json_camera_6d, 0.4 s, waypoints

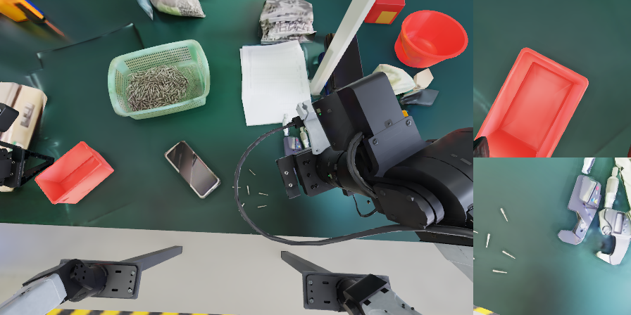R 135 8 404, -9 -5 99, 94 -34 7, 98. L -409 -4 421, 13 -10 99, 95 28 -10, 75. Camera 609, -1 -31 -95
{"right": {"position": [0.135, 0.008, 0.404], "rotation": [-0.337, -0.938, -0.078, 0.937, -0.342, 0.072], "gripper": 0.098}, "left": {"position": [-0.409, -0.004, 0.421], "rotation": [0.268, -0.954, -0.133, 0.955, 0.281, -0.097], "gripper": 0.075}}

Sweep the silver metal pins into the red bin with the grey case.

{"right": {"position": [0.006, 0.032, 0.468], "rotation": [-0.527, -0.850, -0.015, 0.841, -0.524, 0.136], "gripper": 0.098}, "left": {"position": [-0.416, 0.026, 0.476], "rotation": [0.556, -0.793, -0.251, 0.784, 0.600, -0.159], "gripper": 0.057}}
